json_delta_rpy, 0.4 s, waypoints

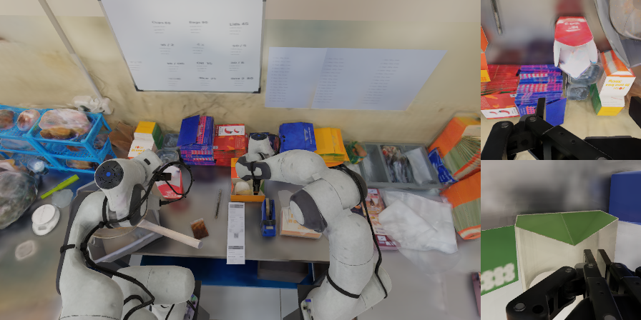R 485 -23 52, -23 -1 -97, -97 0 23, 9. L 352 364 398, 51 3 -86, -1 100 3, 88. Camera -141 23 1230, 57 3 -82, 4 -100 -1

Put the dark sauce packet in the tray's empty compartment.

{"right": {"position": {"x": -9.0, "y": 0.1, "z": -15.8}, "rotation": {"roll": 0.6, "pitch": -1.2, "yaw": -0.1}}}
